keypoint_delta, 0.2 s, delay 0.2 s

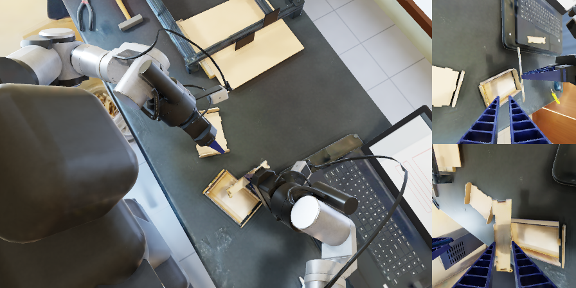R 88 926 183, -37 78 50, 47 63 -62, 27. L 12 882 256, 61 73 -31, 40 -62 -67, 16. Camera 1043, 0 96 29, 100 0 0

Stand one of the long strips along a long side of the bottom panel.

R502498520498492505491490514 L509506487504493498507490489
